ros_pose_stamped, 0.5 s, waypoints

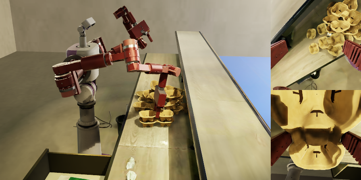R 476 -102 87, -16 -4 -99, 18 -98 1, 81. L 383 375 436, 55 -1 -83, -53 -78 -34, 92. Camera 515 -1777 851, -10 93 -34, 99 10 0
right_pose: {position: {x: 0.4762, y: -0.1018, z: 0.0871}, orientation: {x: 0.993, y: 0.088, z: -0.079, w: 0.011}}
right_gripper: {position: 0.0808}
left_pose: {position: {x: 0.3833, y: 0.3746, z: 0.4359}, orientation: {x: -0.903, y: 0.318, z: -0.273, w: 0.090}}
left_gripper: {position: 0.0920}

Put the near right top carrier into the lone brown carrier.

right_pose: {position: {x: 0.4756, y: -0.1042, z: 0.0649}, orientation: {x: 0.993, y: 0.085, z: -0.077, w: 0.012}}
right_gripper: {position: 0.0784}
left_pose: {position: {x: 0.3841, y: 0.3764, z: 0.4369}, orientation: {x: -0.903, y: 0.318, z: -0.273, w: 0.090}}
